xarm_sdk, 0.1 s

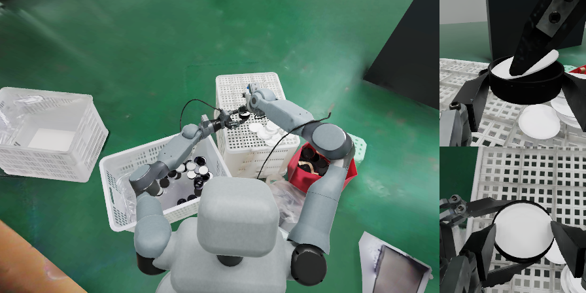R 737 -54 495, 50 17 -85, 31 -95 0, 53. L 738 -53 471, 50 -87 1, -87 -50 0, 62. Camera -137 33 1496, 54 2 -84, 8 -100 2
right.set_servo_cartesian([736.9, -53.7, 494.5, -180.0, -31.8, 18.2])
right.set_gripper_position(446)
left.set_servo_cartesian([737.8, -53.0, 470.8, 3.3, -89.6, 116.8])
left.set_gripper_position(519)

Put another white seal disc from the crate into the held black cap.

right.set_servo_cartesian([736.9, -53.7, 494.5, -180.1, -31.8, 18.3])
right.set_gripper_position(417)
left.set_servo_cartesian([737.7, -53.1, 471.0, 7.3, -89.6, 112.8])
left.set_gripper_position(425)
